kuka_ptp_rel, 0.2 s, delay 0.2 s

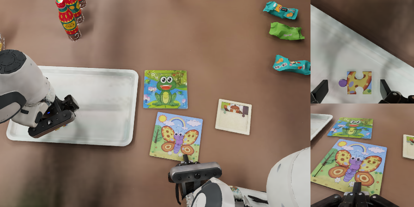R joints 72 24 9 -140 -95 129 157, 215 -85 20, 76 12 -64, 14 -99 -1, 0. L joints -1 11 -26 -157 21 166 102, 331 320 12, 0 0 -100, -51 86 0, 88. Camera 8 -14 861, 42 3 -91, 4 -100 -1

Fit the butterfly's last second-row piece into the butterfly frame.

L: GRIP(69.1)
